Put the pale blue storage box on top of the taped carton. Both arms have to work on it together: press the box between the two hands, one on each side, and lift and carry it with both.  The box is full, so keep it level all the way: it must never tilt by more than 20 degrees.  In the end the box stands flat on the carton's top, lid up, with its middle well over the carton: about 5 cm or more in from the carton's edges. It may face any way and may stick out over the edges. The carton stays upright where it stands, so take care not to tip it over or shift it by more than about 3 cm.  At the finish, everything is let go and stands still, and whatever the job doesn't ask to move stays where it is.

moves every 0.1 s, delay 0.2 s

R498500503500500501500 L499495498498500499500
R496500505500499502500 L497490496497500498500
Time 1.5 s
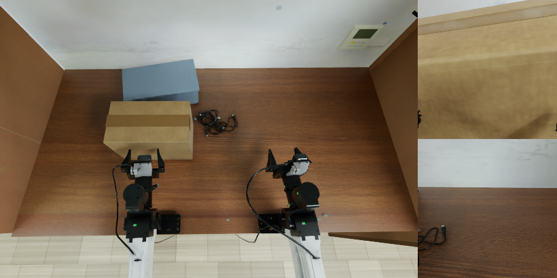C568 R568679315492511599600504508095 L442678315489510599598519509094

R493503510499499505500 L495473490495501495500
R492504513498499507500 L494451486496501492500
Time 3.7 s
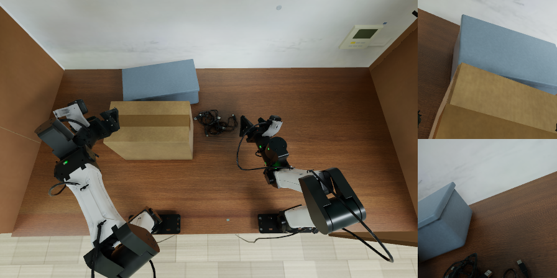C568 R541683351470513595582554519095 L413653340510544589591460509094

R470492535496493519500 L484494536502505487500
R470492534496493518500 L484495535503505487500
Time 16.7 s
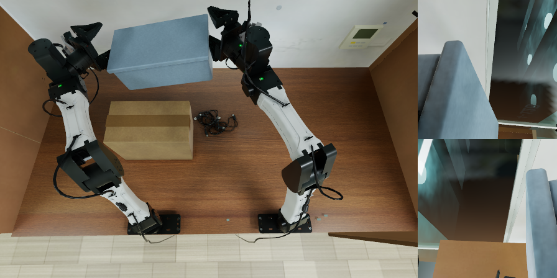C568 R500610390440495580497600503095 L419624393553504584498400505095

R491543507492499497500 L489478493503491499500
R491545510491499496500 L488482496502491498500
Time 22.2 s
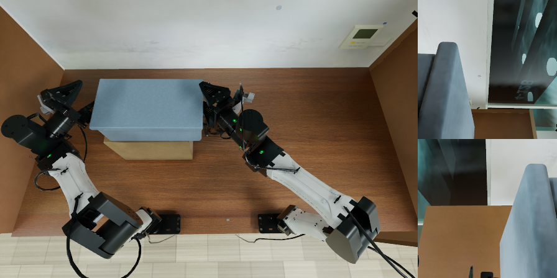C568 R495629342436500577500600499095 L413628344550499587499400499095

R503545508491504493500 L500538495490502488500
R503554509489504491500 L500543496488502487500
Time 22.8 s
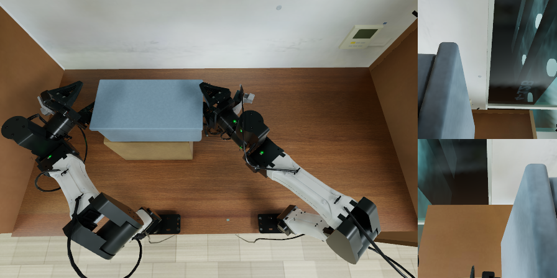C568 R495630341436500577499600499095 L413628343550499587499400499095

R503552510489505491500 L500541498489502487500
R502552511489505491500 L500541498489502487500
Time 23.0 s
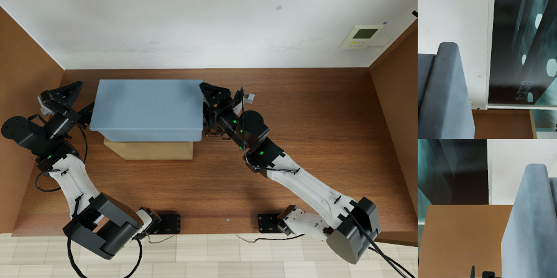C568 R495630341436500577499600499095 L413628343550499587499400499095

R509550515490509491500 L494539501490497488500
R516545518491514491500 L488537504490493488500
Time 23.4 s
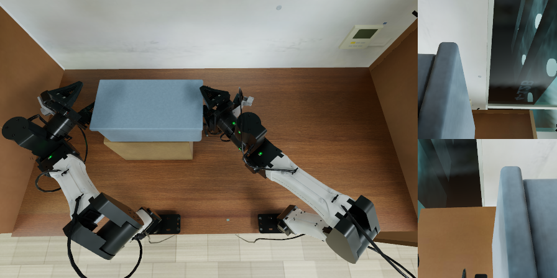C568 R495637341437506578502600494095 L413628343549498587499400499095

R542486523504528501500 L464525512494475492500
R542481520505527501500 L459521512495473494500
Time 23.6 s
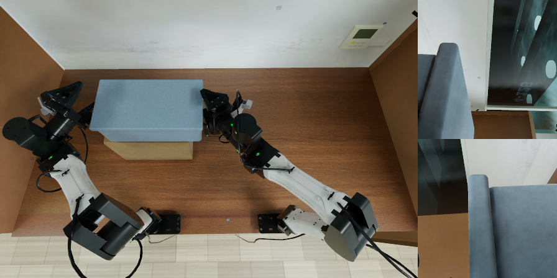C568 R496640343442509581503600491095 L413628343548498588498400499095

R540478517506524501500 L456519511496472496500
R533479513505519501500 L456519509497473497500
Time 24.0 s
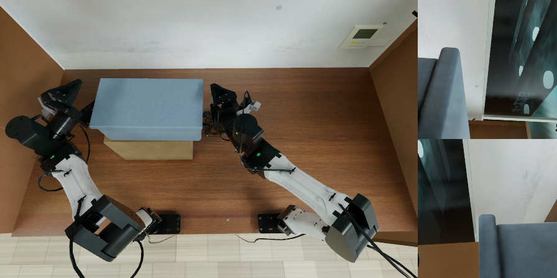C568 R503639347457508590501600492095 L412628345543499590495400501095

R533465510507518502500 L448505505499469502500
R526469508506514501500 L450505504500472503500
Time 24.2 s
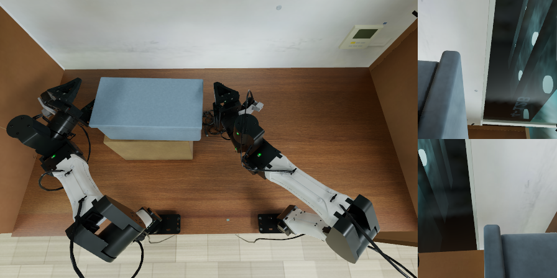C568 R506637347462506592500600493095 L411628346540499592494400501095

R520479507505511500500 L456508503499477502500
R517484506504509499500 L459522504496481498500
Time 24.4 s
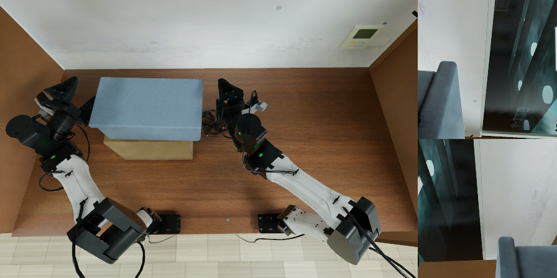C568 R508634348467503594498600496095 L409626346533498594496400499095

R516485506503508499500 L458534506494483495500
R516485506503508499500 L459537507493483494500
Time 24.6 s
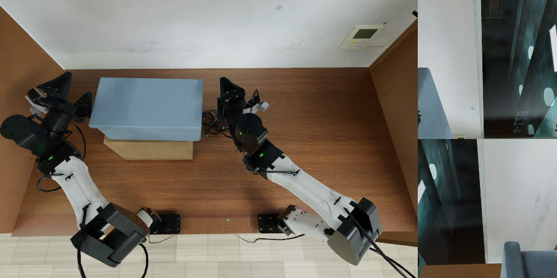C568 R509633348469503595498600496095 L409620345529495595501400495095

R513486505503507499500 L463536507493485494500
R511490504502505499500 L471533507494488494500
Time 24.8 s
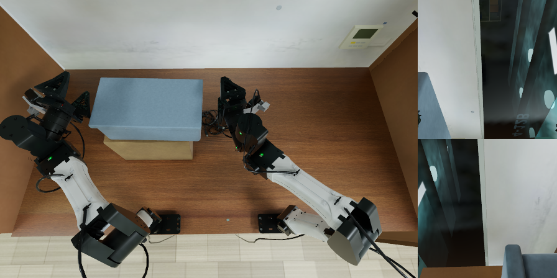C568 R510632348470502595498600497095 L407620345526495596502400495095

R507496503501503499500 L480525504495491496500
R504499502 L489514502497494497500
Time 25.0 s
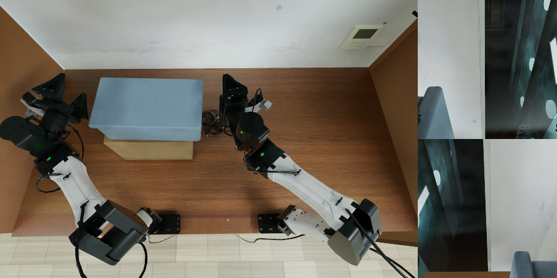C568 R512630349473501596498600499095 L403624346521497598500400497095

L495505500499497499500
L498501500
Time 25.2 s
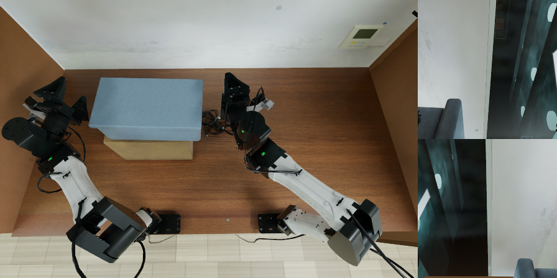C568 R513629350475500597499600500095 L400628347517500599497400500095

hold
hold
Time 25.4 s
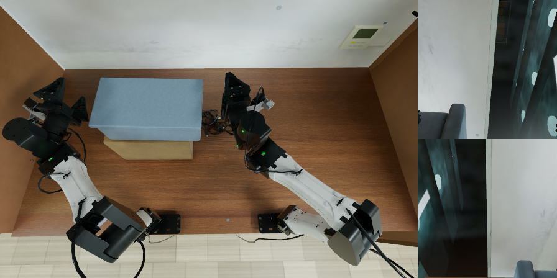C568 R513629350476500597499600500095 L399629347515500599497400501095

hold
hold
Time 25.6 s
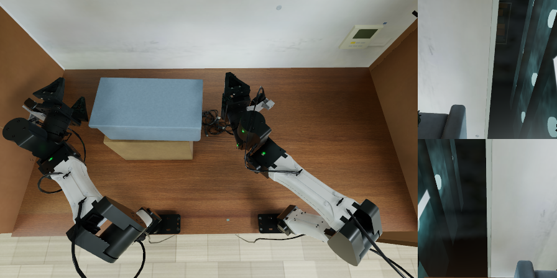C568 R513629350476500597499600500095 L399629347514500599497400501095

hold
hold
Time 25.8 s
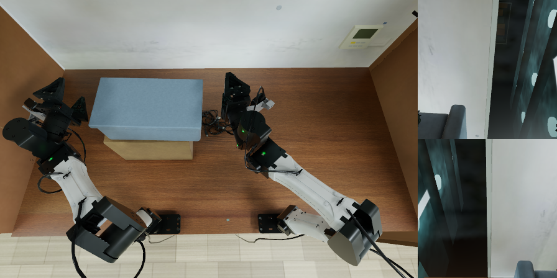C568 R513629350476500597499600500095 L399629347514500599497400501095

hold
hold
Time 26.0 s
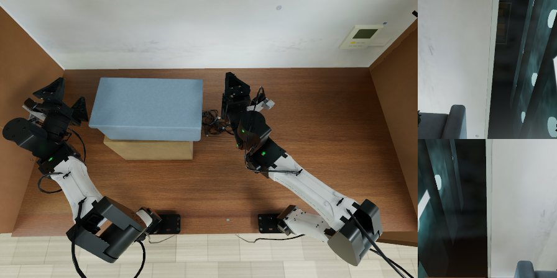C568 R513629350476500597499600500095 L399629347514500599497400501095

hold
hold
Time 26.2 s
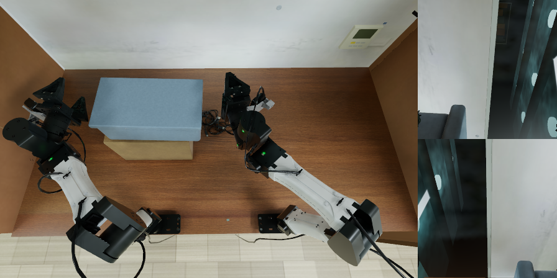C568 R513629350476500597499600500095 L399629347514500599497400501095

hold
hold
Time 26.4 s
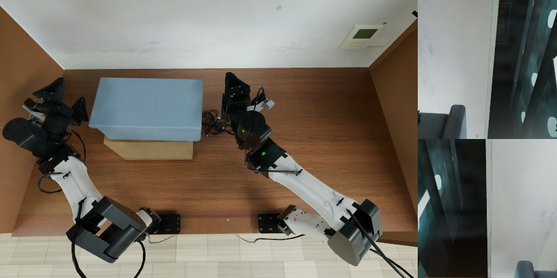C568 R513629350476500597499600500095 L399629347514500599497400501095

hold
hold
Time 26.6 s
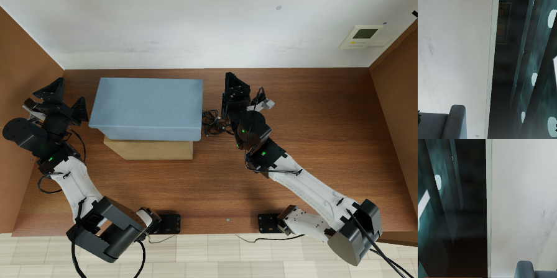C568 R513629350476500597499600500095 L399629347514500599497400501095

done
